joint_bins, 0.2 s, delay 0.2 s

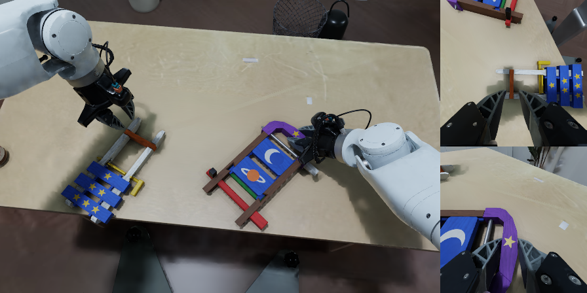R joints -18 -47 -20 -57 69 3 30, 564 -195 17, 43 56 -71, 80 -60 2, 23. L joints -5 -52 28 -65 -29 -4 -69, 491 207 109, -9 -24 -97, -94 35 0, 22. Camera 181 -62 745, 41 7 -91, 17 -99 0

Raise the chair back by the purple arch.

136 138 127 107 120 133 114 0 128 128 128 128 128 128 128 75
